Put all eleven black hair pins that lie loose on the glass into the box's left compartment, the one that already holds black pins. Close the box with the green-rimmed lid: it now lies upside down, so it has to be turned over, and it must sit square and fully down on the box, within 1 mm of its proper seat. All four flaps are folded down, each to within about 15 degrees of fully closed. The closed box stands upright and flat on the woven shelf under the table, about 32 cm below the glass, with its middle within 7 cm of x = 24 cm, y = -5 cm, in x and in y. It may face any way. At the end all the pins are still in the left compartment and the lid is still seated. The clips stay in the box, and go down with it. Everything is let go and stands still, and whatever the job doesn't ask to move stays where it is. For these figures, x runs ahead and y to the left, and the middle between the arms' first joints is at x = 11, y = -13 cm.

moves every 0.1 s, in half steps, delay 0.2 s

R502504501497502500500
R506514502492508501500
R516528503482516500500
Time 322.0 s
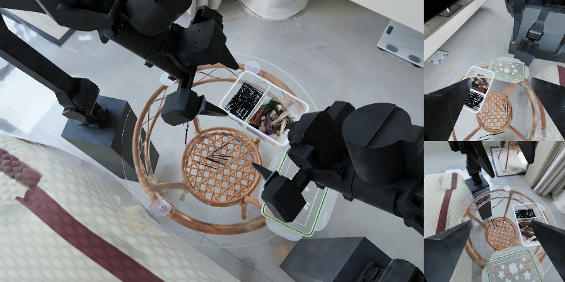C571 R522611291442566548564500577086 L507606314577562485479502402087

R523544504473524501500
R532554506466532500500
R536562504462538499500
R543566502457544501500
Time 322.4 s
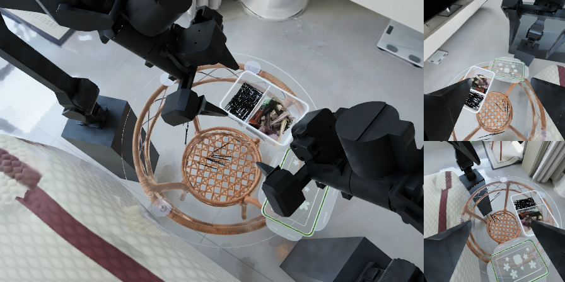C571 R526617292448572546573509567086 L507606314577562485479502402086

R548570496455550501500
R552572494454554498500
R553570490456558497500
R554566485457560498500
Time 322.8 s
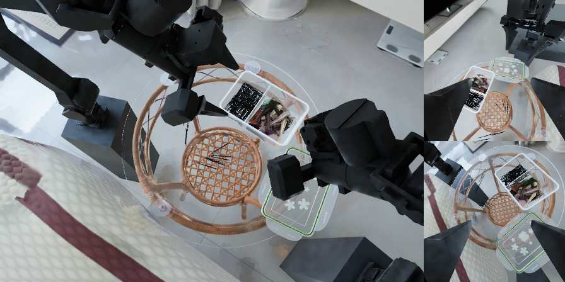C571 R535630291462585538590524535086 L507606314577562485479502402086

R554558482460558498500
R551552480463556495500
R548544480468552494500
R541538479473546495500
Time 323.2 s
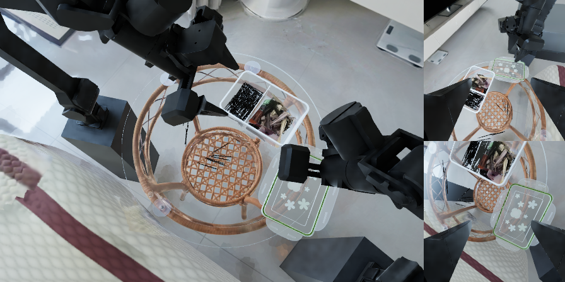C571 R547643288480595523596524484086 L507606314577562485479502402086

R534530481478538495500
R523520485484528497500
R513512490491516498500
R505506497496506499500
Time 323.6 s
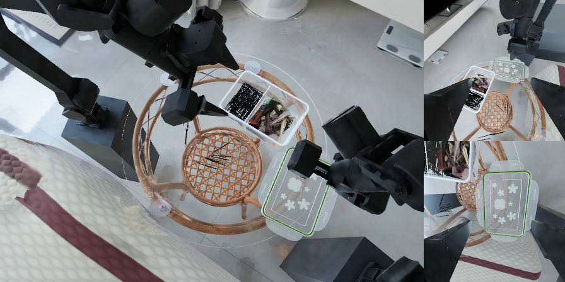C571 R553648285488598513589517457086 L507606314577562485479502402086

hold
hold
hold
hold
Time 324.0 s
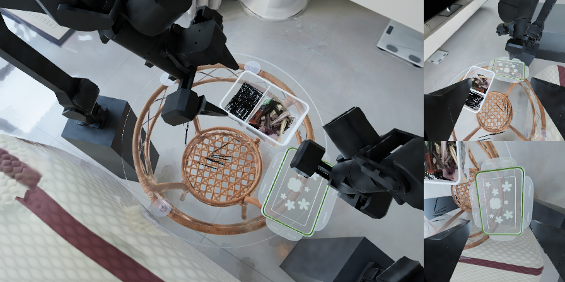C571 R554649284489599511587515452086 L507606314577562485479502402086

L504512498502500504500
L513542490503502515500
L524582478506506531500
L526620469508508543500
L519650464513508553500
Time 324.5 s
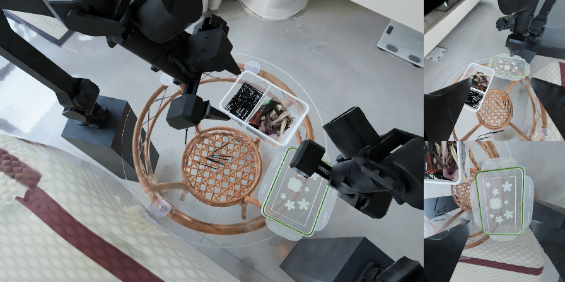C571 R554649284489599511587515452086 L509612313572568486479503402086

L507670464517510558500
L491676467517510561500
L476668472518510559500
L464652478516510555500
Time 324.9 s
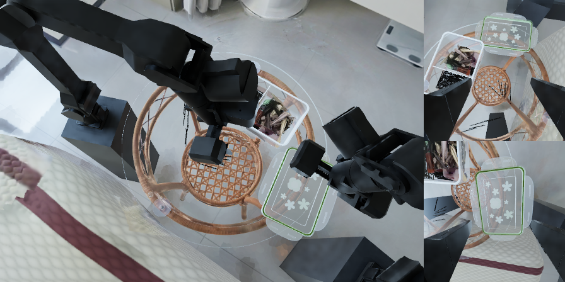C571 R554649284489599511587515452086 L511642306541591490471502404086

L462626484516508547500
L464598491513506537500
L477558496508504522500
L490522499504502508500
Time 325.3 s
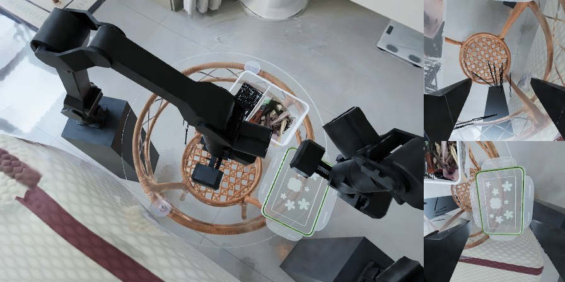C571 R554649284489599511587515452086 L503671303506600500465502406086

hold
hold
hold
hold
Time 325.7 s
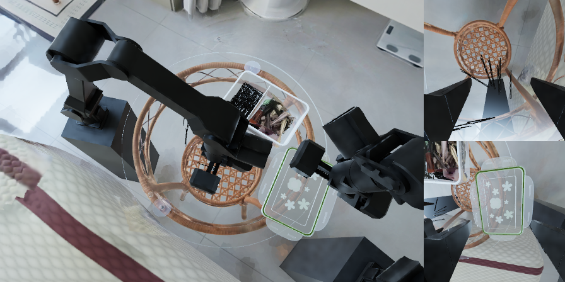C571 R554649284489599511587515452086 L501676303499600502464502407086

L501502498498500499465
L498506499498500499465
L498508499500500500478
L498508499
L500508500500500500505
L500508500
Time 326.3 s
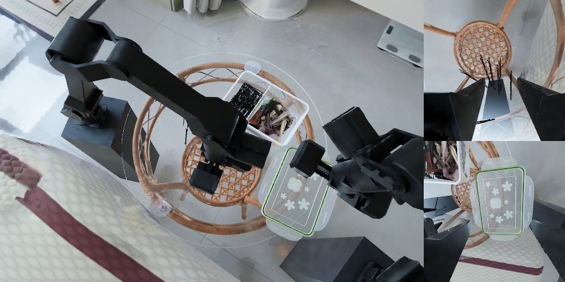C571 R554649284489599511587515452086 L501677303500600502464502407049

L500508500
L500508500
L500508500
L499508502
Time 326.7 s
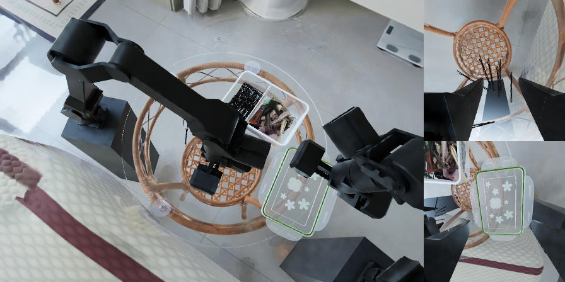C571 R554649284489599511587515452086 L501678302500600502464502407052

L500508500
L497508500
L500500500
hold
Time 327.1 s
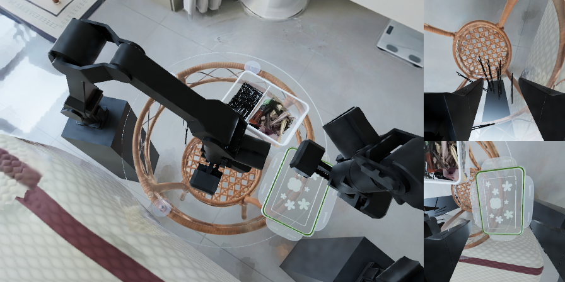C571 R554649284489599511587515452086 L501679302500600502464502407052

hold
hold
hold
L498500499
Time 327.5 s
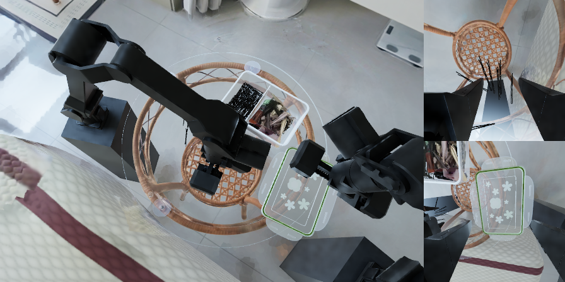C571 R554649284489599511587515452086 L501679302500600502464502407052

L498500499500500500460
L500502500500500500460
L500500500500500500462
L500500503500500500484
L499500502500500500493
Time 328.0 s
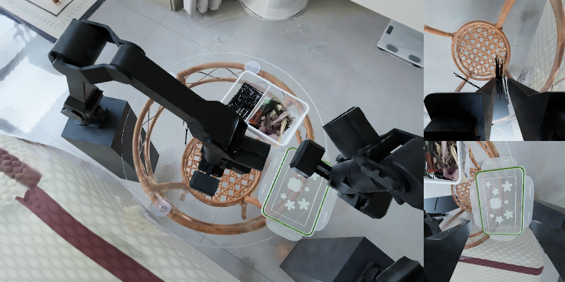C571 R554649284489599511587515452086 L501679302500600501463501407012

L499500502500500500493
L499500502500500500493
L499488502
L497478500
L510448522500484500493
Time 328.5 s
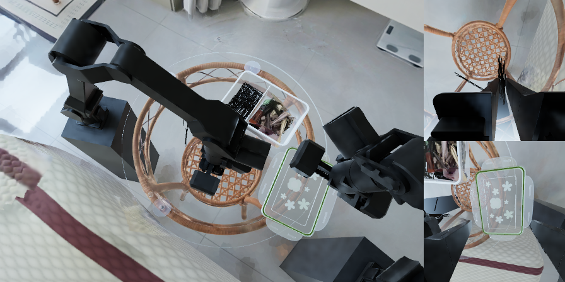C571 R554649284489599511587515452086 L501679302500600502464501407007

L522422542498468499493
L534420562500458497493
L532434568498458499493
L535440571498458499493
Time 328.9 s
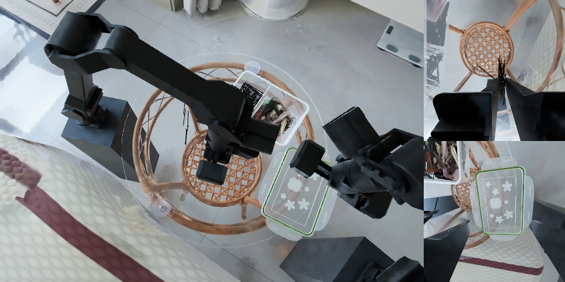C571 R554649284489599511587515452086 L504666310499600502481502402007

L534442572498458499493
L535442571498460499493
L533442569498460499493
L533440569498460499493
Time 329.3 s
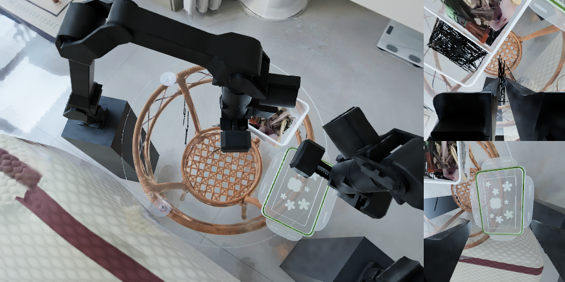C571 R554649284489599511587515452086 L512655325500600503509503400007

L534442572498458499493
L521466541498476499493
L507486514500492500493
L501498496
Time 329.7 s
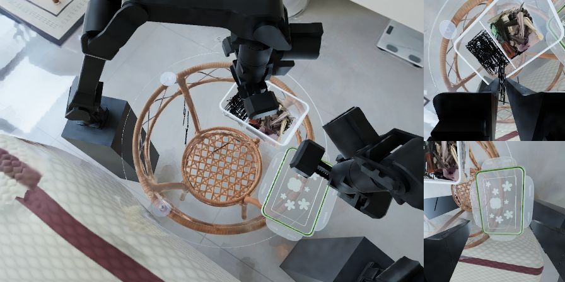C571 R554649284489599511587515452086 L517646337499600503533503405007

hold
hold
hold
hold
